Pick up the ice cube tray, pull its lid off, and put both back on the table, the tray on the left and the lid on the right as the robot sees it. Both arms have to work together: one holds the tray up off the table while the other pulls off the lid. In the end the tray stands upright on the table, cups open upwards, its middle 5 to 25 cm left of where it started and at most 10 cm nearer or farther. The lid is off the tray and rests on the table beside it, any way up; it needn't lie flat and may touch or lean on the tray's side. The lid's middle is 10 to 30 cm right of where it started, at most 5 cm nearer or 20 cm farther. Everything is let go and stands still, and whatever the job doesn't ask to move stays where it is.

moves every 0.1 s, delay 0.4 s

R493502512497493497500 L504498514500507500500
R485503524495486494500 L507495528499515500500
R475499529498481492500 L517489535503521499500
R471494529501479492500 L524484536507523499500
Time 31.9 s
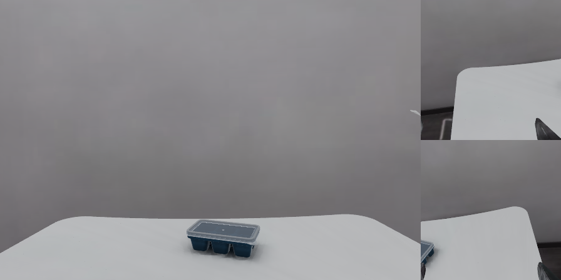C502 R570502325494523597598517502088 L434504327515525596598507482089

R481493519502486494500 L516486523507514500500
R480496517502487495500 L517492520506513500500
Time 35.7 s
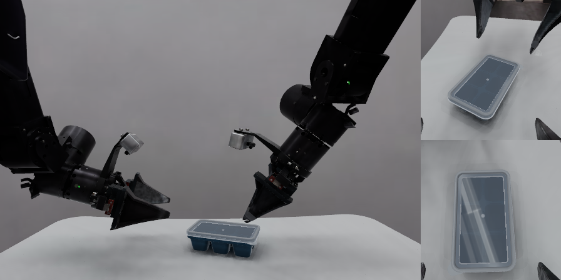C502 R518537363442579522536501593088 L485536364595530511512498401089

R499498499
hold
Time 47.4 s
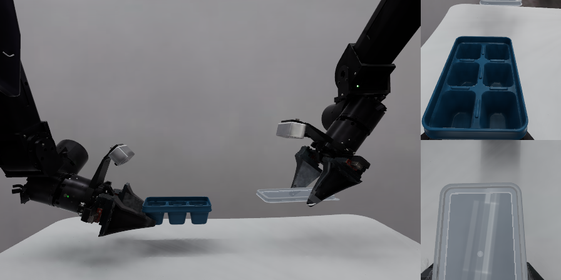C502 R540535366438578493491502600068 L478542366594533509510498400054

R502520497 L497511497
R502517498 L497508498
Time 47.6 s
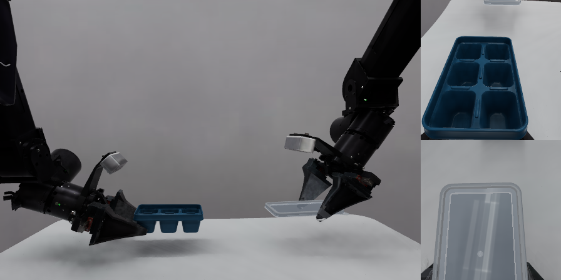C502 R543540366438578492491502600068 L475545366594534509510498400054

R501514498 L498506497
R501511497 L498505497
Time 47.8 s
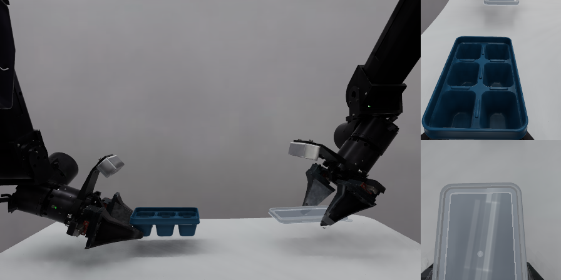C502 R544543367438578493491502600068 L474546366594534508509499400054

R501511497 L499505497
R500511497 L499504498
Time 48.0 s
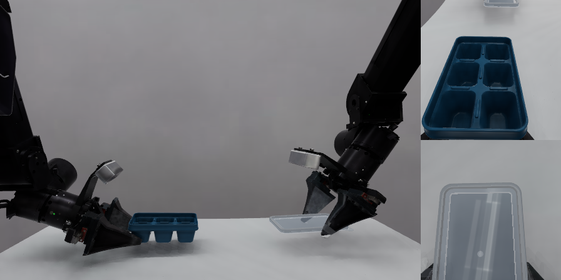C502 R544546366438578492490502599068 L473549366594534508509499400054

R500511497 L499504497
R500509497 L498504498
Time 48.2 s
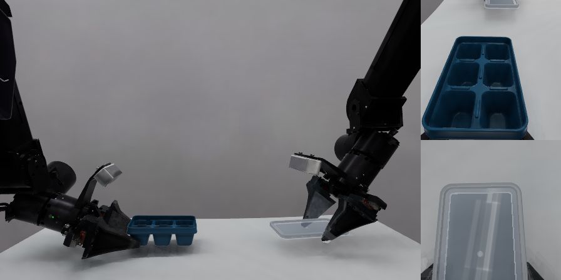C502 R545548366438578492490501599068 L473550366594534508509499400054

R500507497 L499502497
R499504497 L500500497
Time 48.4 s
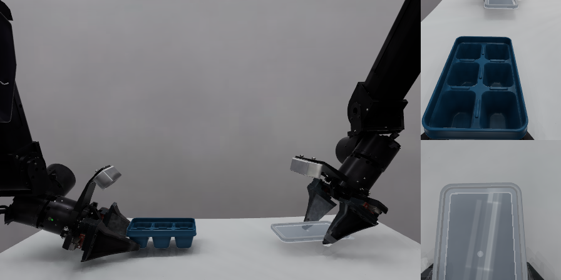C502 R545549367438578493490501599068 L473551366594534508509498400054

R499503497 L500500497
R499503497 L500500497
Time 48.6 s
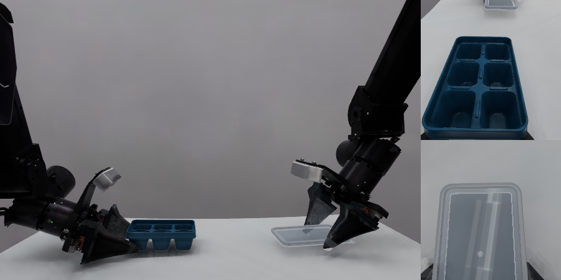C502 R545551366438578493490501599068 L473551366594534508509498400054

R499503497 L500499497
R499503497 L500500497
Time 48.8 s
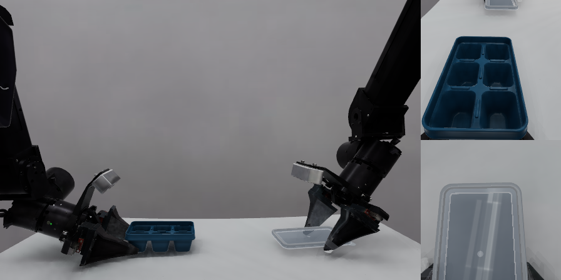C502 R545551366438578493490501599068 L472552366594534508509499400054

R499502497
R499501498
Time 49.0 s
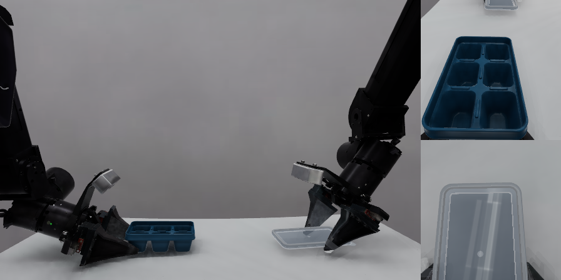C502 R545551367438578493490501599068 L472552366594534508509499400054

hold
hold
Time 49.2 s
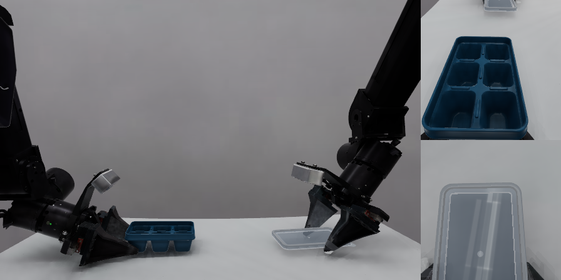C502 R545552366437578492490502599068 L472552365594534508509498400054

hold
hold
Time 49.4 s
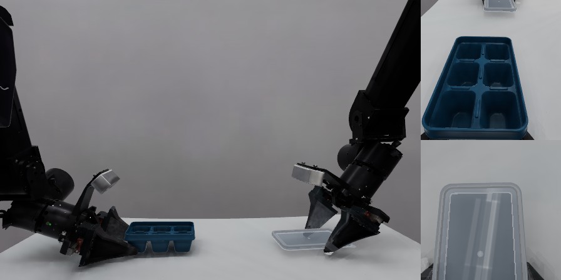C502 R545552366437577492490502599068 L472552365594533508509498400054

R500500500500500501521 L500500500500500501535
R500500500500500500521 L500500501500500501535
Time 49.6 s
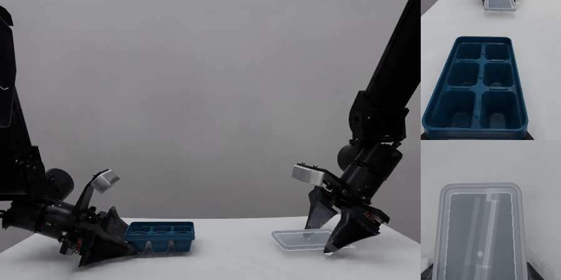C502 R545552366437577492490502599068 L472552365594533507509498400054

R500500500500500500515 L500500501500500501526
L500500501501500501506
hold
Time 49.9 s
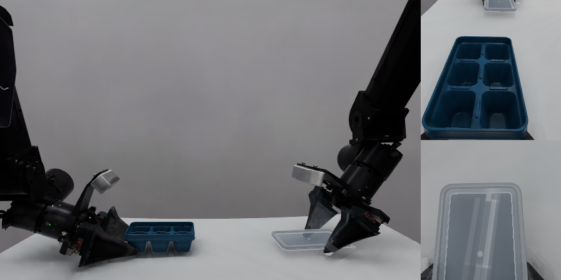C502 R545552366436577492490502599071 L472552365594533507509497400058

hold
hold
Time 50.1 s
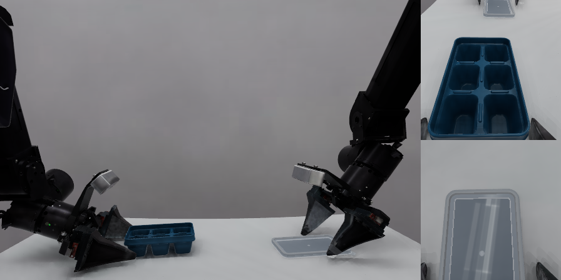C502 R545552366436576492490502599087 L472552365594533507509497400084

R501491500 L493494501
R502482500 L487488500
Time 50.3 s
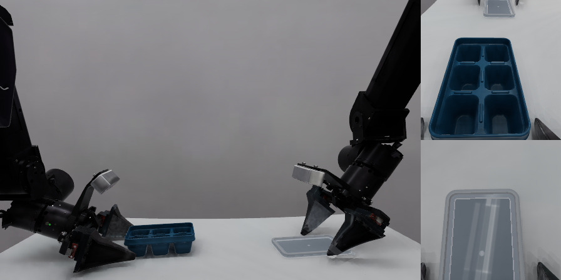C502 R545552366436576492490502599088 L472552365594534507508497400087

R506470501 L482477499
R510461504 L482469498
R515459503 L486462497
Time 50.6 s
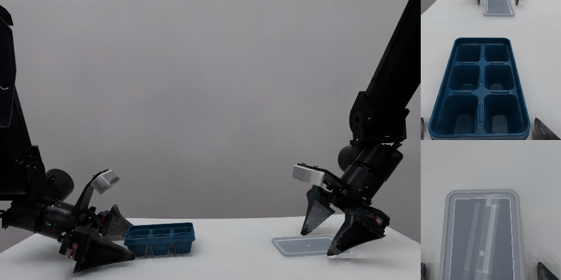C502 R545552366436576491490503599088 L472552365594534507508498400087

R518460502 L489460496
R512475500 L494475497
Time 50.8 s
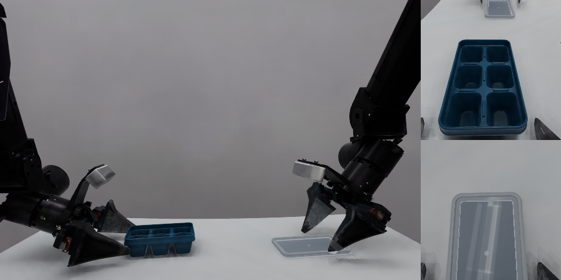C502 R545549365436576491490504599088 L469549365594535508509498400087

R505489499 L498490497
R502498499 L500499497
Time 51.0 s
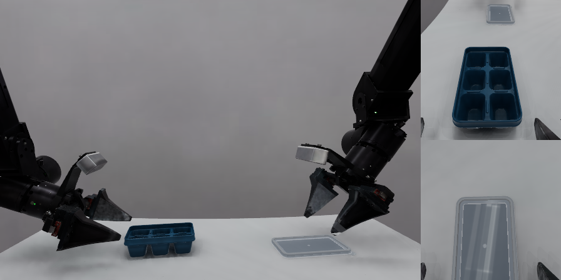C502 R548540366436576492490503600088 L465541365593535508509499400087

hold
hold
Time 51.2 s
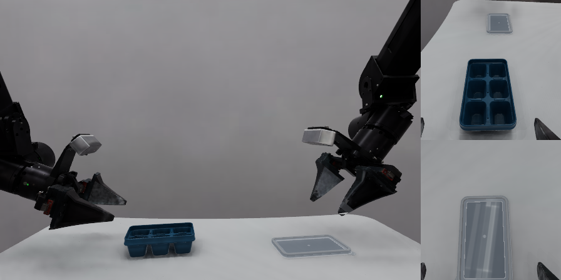C502 R551535367436576492491503600088 L464536365593535508509499400087

hold
hold
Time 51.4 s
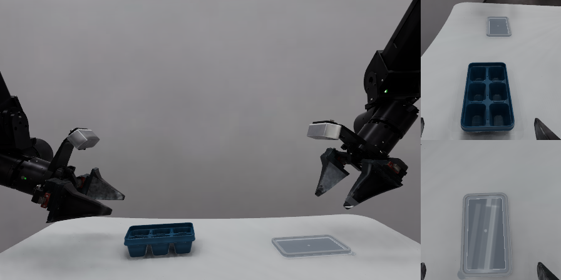C502 R552534367436576492491503600088 L464534365593535508509499400087

hold
hold
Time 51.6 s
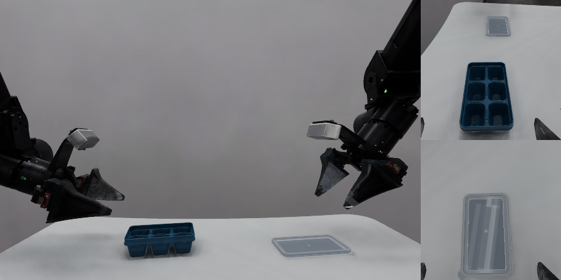C502 R552534367436576492491503600088 L464535365593535507509498400087

hold
hold
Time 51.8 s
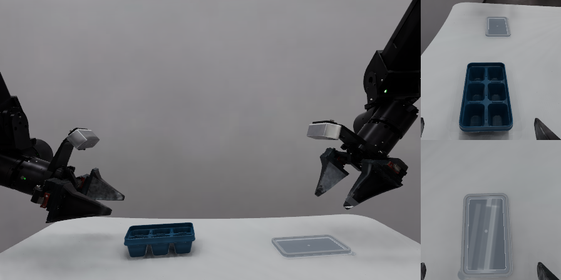C502 R552534367436576492491503600088 L464534364594534507508498400087

hold
hold
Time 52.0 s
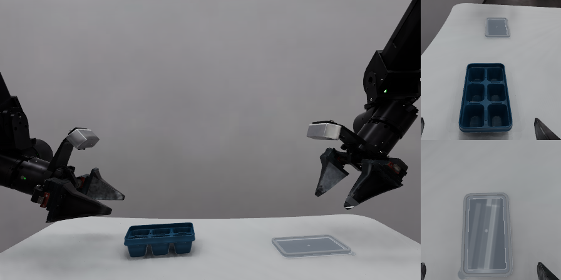C502 R552534367436576492491503600088 L464534364594534507508498400087

hold
hold
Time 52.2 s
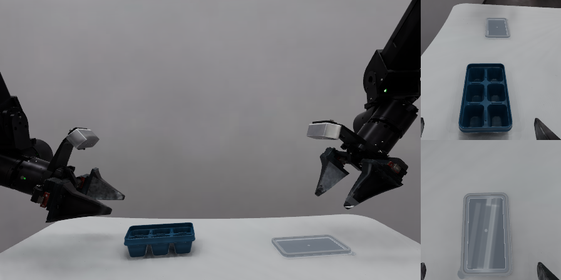C502 R552534367436576492491503600088 L464534364594534507508498400087

hold
hold
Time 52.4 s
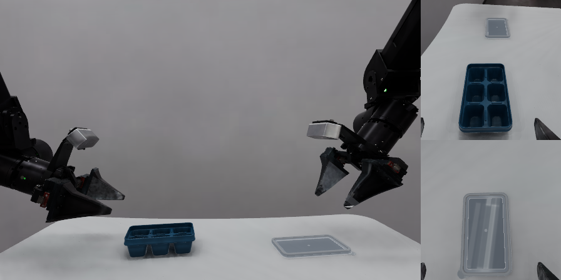C502 R552534367436577492491503600088 L464534364594534507508498400087

hold
hold
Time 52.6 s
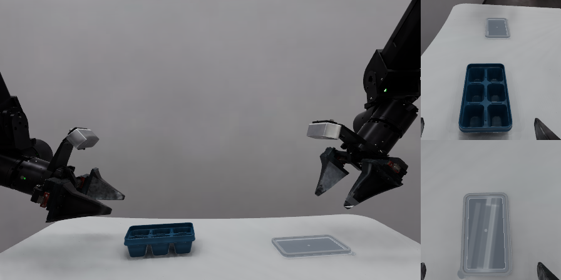C502 R552534367436577492491503600088 L464534364594534507508498400087

hold
hold
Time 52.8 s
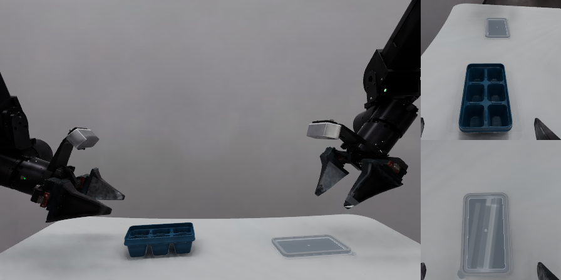C502 R552534367436577492491503600088 L464534364594534507508498400087

hold
hold
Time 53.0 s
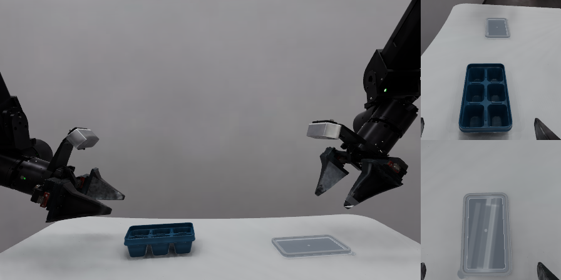C502 R552534367436577492491503600088 L464534364594534507508498400087

hold
hold
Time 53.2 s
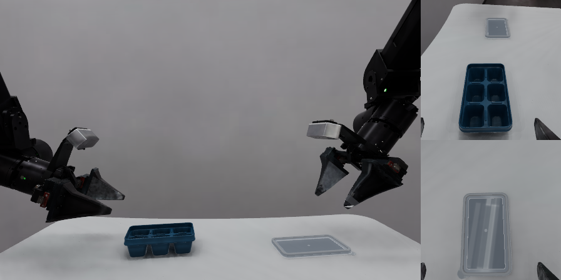C502 R552534367436577492491503600088 L464534364594534507508498400087

done
